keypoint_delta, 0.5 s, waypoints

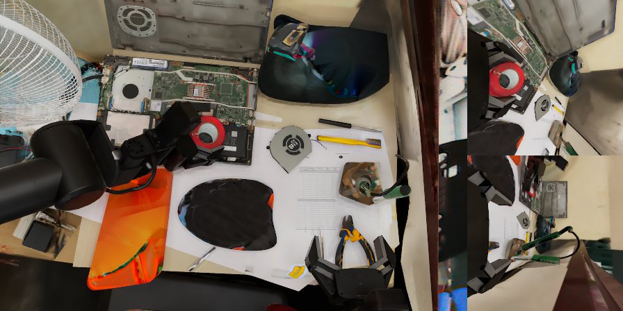R 267 739 64, -1 27 96, 100 0 1, 107. L 25 818 263, 67 59 44, 55 0 -83, 76. Camera 849, 9 96 26, 100 -9 0

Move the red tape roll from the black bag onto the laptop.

L502500502491500513509500487
